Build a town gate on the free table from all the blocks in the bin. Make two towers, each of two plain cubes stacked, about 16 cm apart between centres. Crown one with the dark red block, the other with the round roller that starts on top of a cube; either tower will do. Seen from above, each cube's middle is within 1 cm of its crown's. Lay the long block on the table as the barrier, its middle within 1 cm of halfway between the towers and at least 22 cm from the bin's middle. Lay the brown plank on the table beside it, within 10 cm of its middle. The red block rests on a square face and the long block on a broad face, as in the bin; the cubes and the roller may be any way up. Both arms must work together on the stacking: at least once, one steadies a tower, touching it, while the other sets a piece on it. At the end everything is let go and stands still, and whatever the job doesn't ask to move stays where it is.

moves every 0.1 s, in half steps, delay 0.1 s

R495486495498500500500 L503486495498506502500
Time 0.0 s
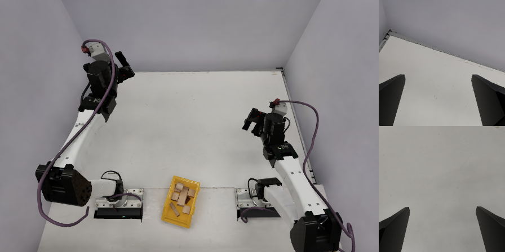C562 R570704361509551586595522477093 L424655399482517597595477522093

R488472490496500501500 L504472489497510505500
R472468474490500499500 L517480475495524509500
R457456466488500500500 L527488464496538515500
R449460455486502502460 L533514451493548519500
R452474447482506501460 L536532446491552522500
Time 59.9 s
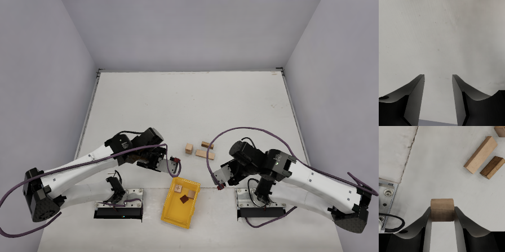C562 R540711313455588512462469587029 L458711324528594519472527408040

R483512551481534505490 L514498445501490504500
R460508557482534505490 L525496452503488504500
R441498563487536506490 L536492454503486504500
R421484564491536507490 L549488460502486502500
R411474568495538509490 L559484463504486499500
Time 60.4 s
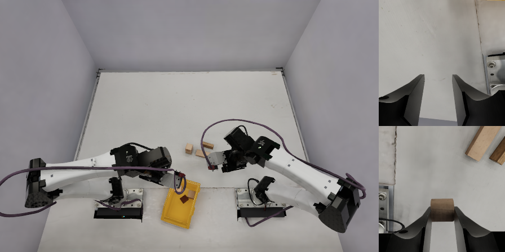C562 R540717321465593508481485597029 L462711312524595518469525408040

R407476566499538506490 L563486464504486497500
R406476561499538504490 L565488464504488497500
R405478555498536500490 L569490463503488495500
R406480550498536498490 L574494465501490496500
R406480548497536496490 L572506465501490496500
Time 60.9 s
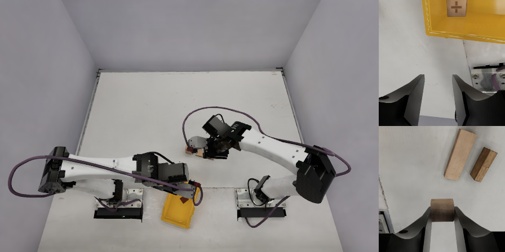C562 R525718331471595507498492600029 L473711304518597518470523408040

R408482546495536497490 L570514465501492494500
R411484544495536497490 L564528470503492491500
R420486536495532495490 L561534475502494490500
R446486520495526495490 L551524486502494488500
R455484513495522495490 L544526494502494486500
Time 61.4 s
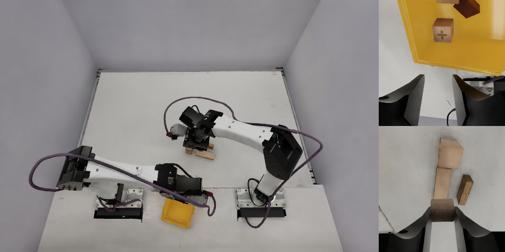C562 R508719341477597508515495599029 L481717297512598518471521407040

R463484510495520495490 L536528497502496486500
R461484512495518495490 L530534498502498488500
R465488509497516496490 L522534497503498491500
R474492504497514496490 L518530497503500491500
R480492501498512498490 L518524499503500491500
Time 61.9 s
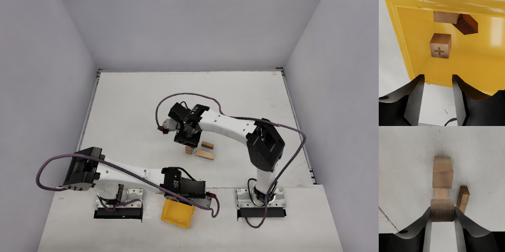C562 R501720344482598507524498597029 L484723296514597519473522406040

R478490503500510500490 L514524502503500491500
R476490504500508500490 L514524502503500493500
R476490504500508500490 L512524502503498493500
R476490504500508500490 L512522502503498491500
R480490503500508500490 L512518502503498491500
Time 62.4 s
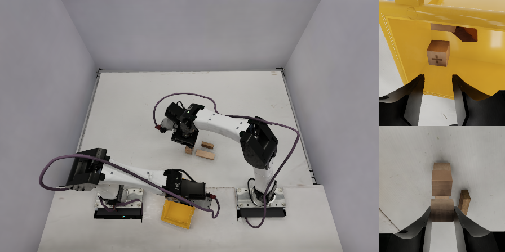C562 R498721345484599506528499596029 L485727296514597519473522406040

R486488500 L512512502503500491500
R490484498 L512506502503500493500
R490482498 L510506502503500493500
R490482498 L509506503503500493500
R490482498 L509504503503500493500
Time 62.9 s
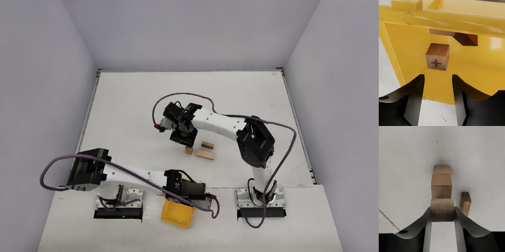C562 R498722345485599506530499596029 L485728296515597519473522406040

R492484499 L508502501
R496490499 L508500501
R500494500 L506498499
R500496500
R500496500
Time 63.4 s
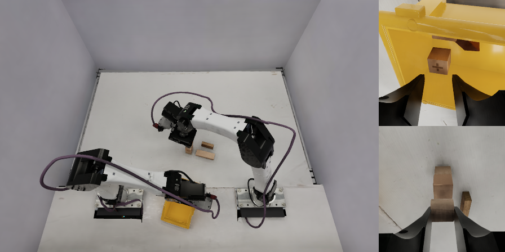C562 R496720345485599506531499595029 L486729296518596520474524407040

R498496500
R498496502
R498496502
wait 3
R501506504 L496504501496500503500
R499512506498498502490 L494508503
R499516510 L492510503494500503500
R499520510 L494510503494500503500
R499524510 L500512502
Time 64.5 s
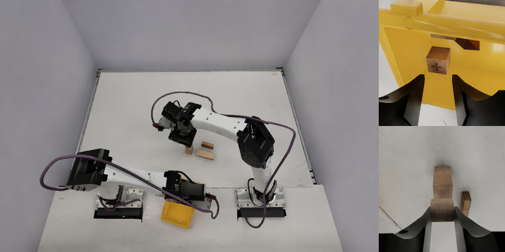C562 R496720345484599507531499595029 L485730296517597520474524407040

R499530508 L504514501
R503534506 L504512501
R505538503 L502510502
R508538501 L502508502
R510536501 L502508502
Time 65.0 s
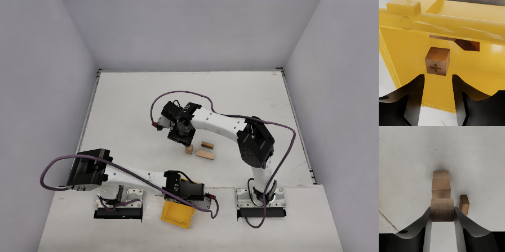C562 R495720346482598508531498595029 L485730297517597520474524406040

R510532501 L502508502
R510532499 L502508502
R512532498495498497490 L502506502
R512532498 L500506500
R510528499 L500504498
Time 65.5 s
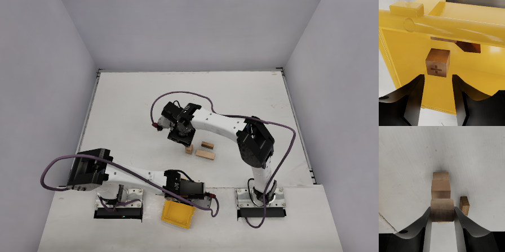C562 R495722346482598508531498595029 L485731297517597518475522406040

R504518499
R498506500
hold
hold
hold
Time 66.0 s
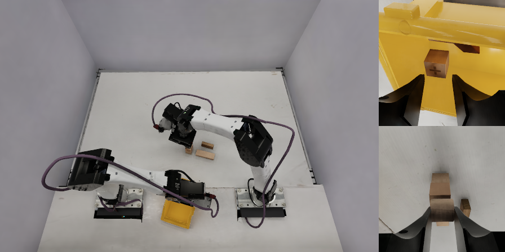C562 R496725346483598506530499595029 L485732297517597518474522406040

R502496498
R502496498
R502496500
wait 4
L500500502500500500513
L500500502500500500513
L500502500500500500509
hold
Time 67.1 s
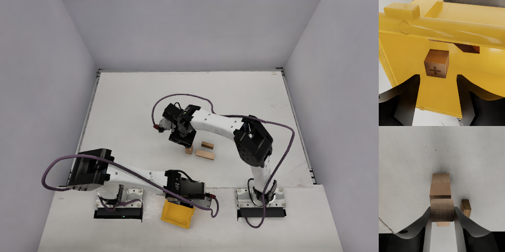C562 R496725346483598506530499595029 L485732297517597518474522406053

L500508500
L500514500
L500520500
L498522500
L498522500
L500520500
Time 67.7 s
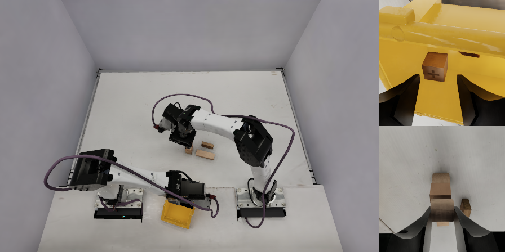C562 R496725346483598506530499595029 L485734297516597518474522406053

L502520500
L502518500
L500514500
L500510500
L500506500
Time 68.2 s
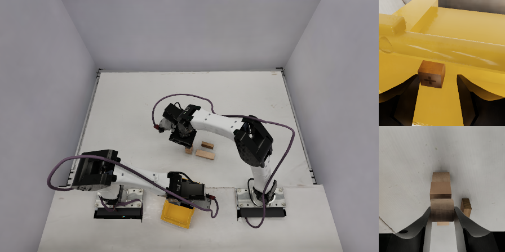C562 R496725346484598506530499595029 L485736296516597518474521406053

L500506500
L498504500
L500504500
L498504500
hold
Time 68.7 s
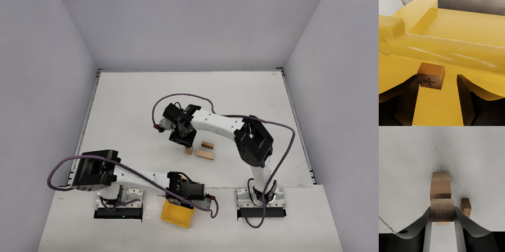C562 R496725346483598506530499595029 L485737296517597517474521406053

hold
hold
hold
hold
L500500500500500500489
L500500500500500500489
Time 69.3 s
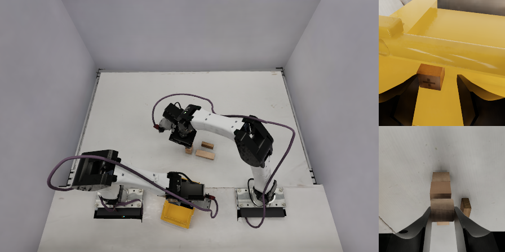C562 R496725346483598506530499595029 L485737296517597517474521406051

L500500500500500500492
hold
L500504500
L500506500
L500508500
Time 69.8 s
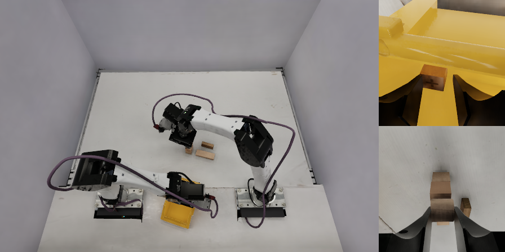C562 R496725346483598506530499595029 L485737296517597517474521406042

L500508500
L500504500
hold
R498500500500500502517 L500500500500500500476
R498500500500500502517 L500500500500500500476
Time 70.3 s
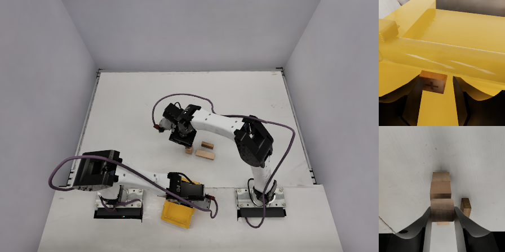C562 R496725346483598506530499595029 L485738296516597517474521406039

R498500500500500500514 L500500500500500500482
L500500500500500500486
L500500500500500500486
L500500500500500500486
hold
R502482498 L502488498
R504464497 L505474495
R512436502 L507454495
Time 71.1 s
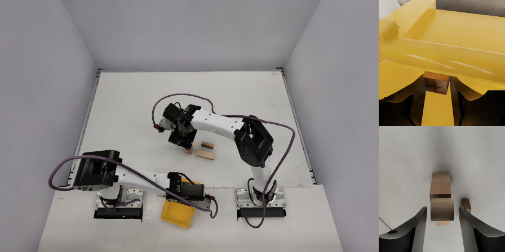C562 R496725346484598506530499595044 L485738296516597517474521406033

R520410509 L510434497
R543412520502502502500 L514416496
R568430524 L509406495
R586456523501502496500 L501400496
R592474523 L493398497
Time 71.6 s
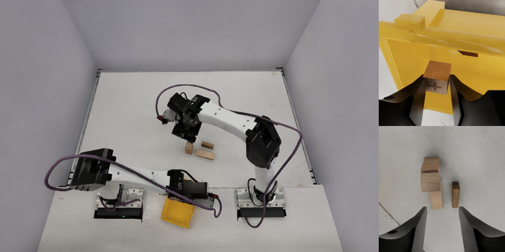C562 R502712350482598509533497594044 L488729296517597517474522406033

R593488516499498494500 L497406507
R593494514497496492500 L504414516
R593492512499496494500 L516430526
R590490509499494496500 L523442533
R591490503499494496500 L528464538499498506490
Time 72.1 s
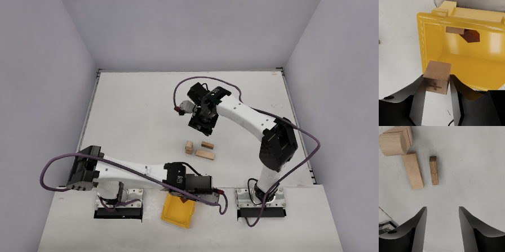C562 R520708356484598512537495593044 L492714298519596518474523406033

R591488499497494496500 L532480538499500506490
R588488495498494498500 L538490539
R590490491495494497500 L544492538
R589492485495494497500 L550494539498502498490
R588492481495492497500 L550496539
